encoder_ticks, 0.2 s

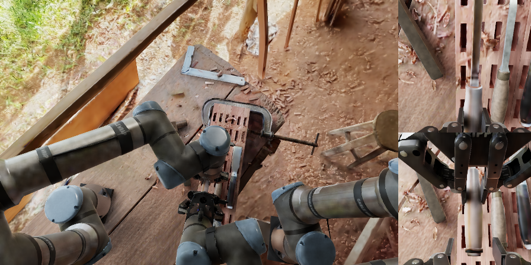R joints 25 -73 -128 -80 68 118, 86 -37 177, 42 -1 -91, -1 -100 1, 47. L joints -138 -92 -112 -76 80 -46, 155 -39 163, -24 0 -97, -1 -100 0, 22. Camera 80 -26 1013, 28 5 -96, 18 -98 0
2338,1213,591,1136,2822,3388,47,484,997,776,1188,2956,1520,22

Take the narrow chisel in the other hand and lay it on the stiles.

2333,1210,584,1147,2821,3384,48,484,997,776,1188,2956,1520,1
